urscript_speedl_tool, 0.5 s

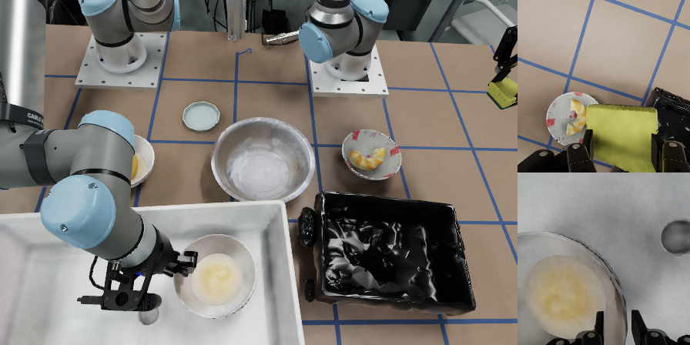R -118 667 159, 23 97 1, -97 23 5, 28. L 484 431 439, 0 100 0, 36 0 -93, 47. Camera 798, 5 86 50, 100 -6 0

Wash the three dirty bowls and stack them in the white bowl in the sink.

speedl(in_tool([-0.001, -0.001, -0.046, 0.00, 0.00, 0.00]), a=5) # right
rq_move(173) # right
speedl(in_tool([0.000, 0.000, 0.000, 0.00, 0.00, 0.00]), a=5) # left
rq_move(234) # left
